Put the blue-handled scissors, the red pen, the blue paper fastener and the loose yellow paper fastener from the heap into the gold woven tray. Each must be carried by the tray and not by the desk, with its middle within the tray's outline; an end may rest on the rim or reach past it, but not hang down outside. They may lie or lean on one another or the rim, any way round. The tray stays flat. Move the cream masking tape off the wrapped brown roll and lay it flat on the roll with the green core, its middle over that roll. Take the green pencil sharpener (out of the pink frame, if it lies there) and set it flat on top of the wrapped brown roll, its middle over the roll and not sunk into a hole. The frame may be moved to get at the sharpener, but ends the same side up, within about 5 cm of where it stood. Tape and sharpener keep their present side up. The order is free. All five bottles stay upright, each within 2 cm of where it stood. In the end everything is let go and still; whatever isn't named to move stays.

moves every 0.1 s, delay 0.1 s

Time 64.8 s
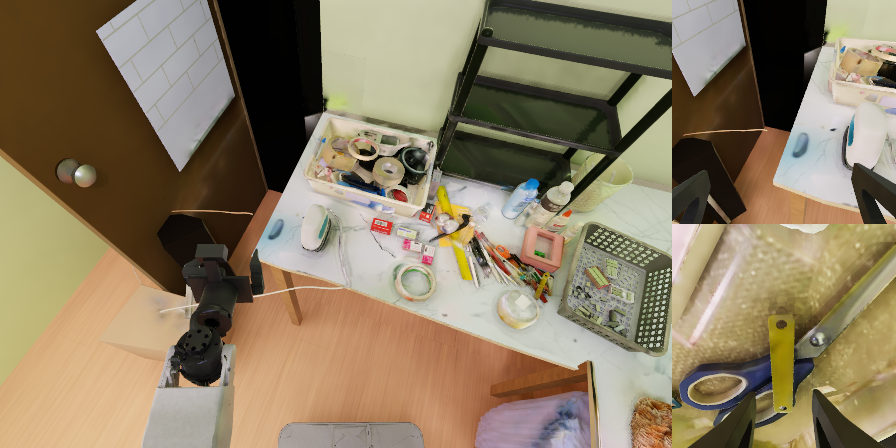C558 R716706222503599483598500517034e631623168 L449651327498533594600503501090e456646167 E500558

R493471510500497500500
R491475515501496499500
R486483525502494500500
R483490530503494501500
R482494530503494501500
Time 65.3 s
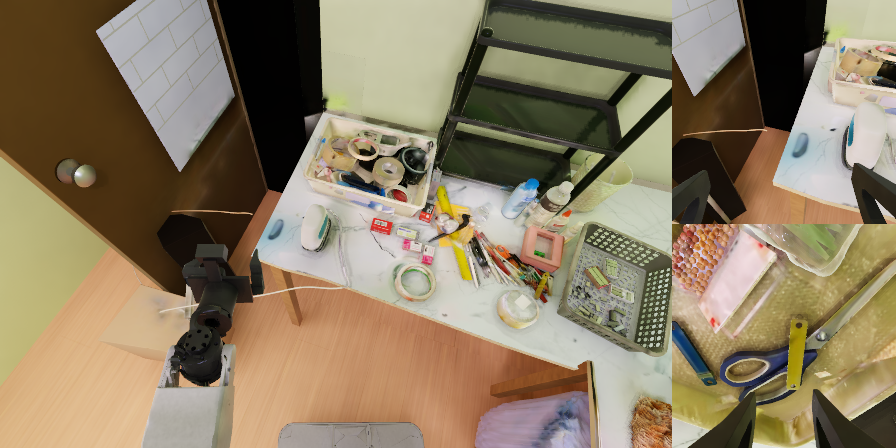C558 R711696229504599486597500523034e632620164 L449651327498533594600503501090e456646167 E500558

R482493532503494500500
R481492532503493501500
R481492532503493501500
R483492532503493501500
R482492532503493501500
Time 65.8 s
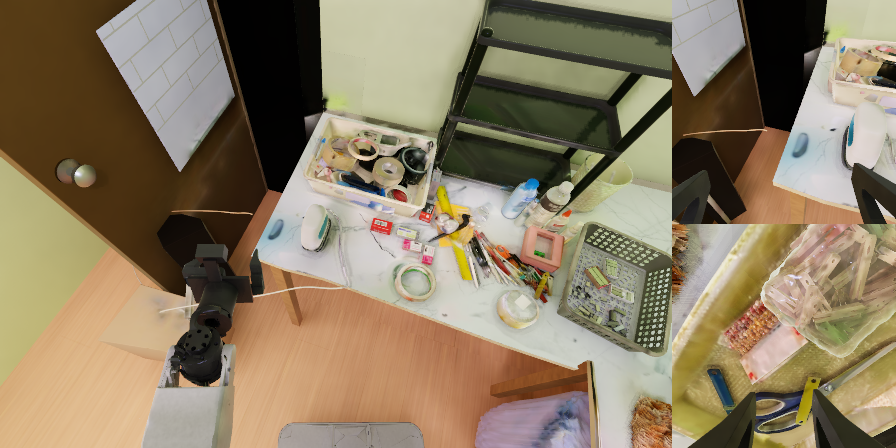C558 R701693245504600491594500534034e632621167 L449651327498533594600503501090e456646167 E500558

R482492532503494501500
R482492532503494501500e509496507
R482492533503493501500e511494508
R484490532503493500500
R485490531503494500500
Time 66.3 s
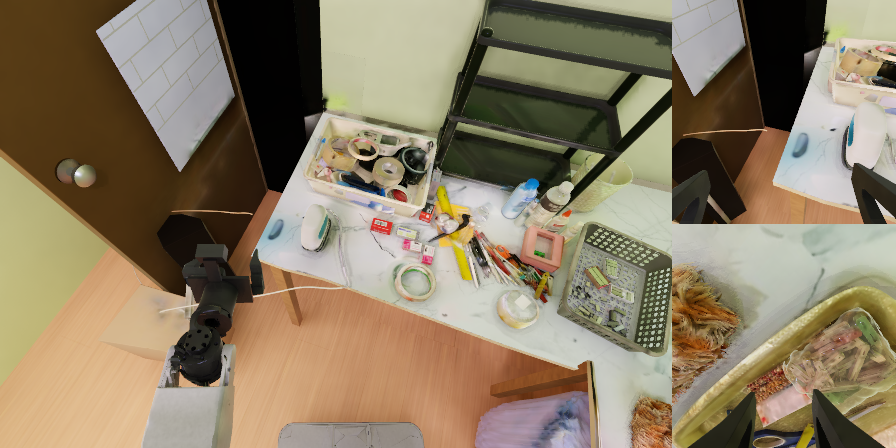C558 R692691259502600495590501544034e635621171 L449651327498533594600503501090e456646167 E500558

R483491532503494501500
R481493533503493502500
R482491533503493501500e512495513
R483492533503494501500e513494514
R484492533503493501500
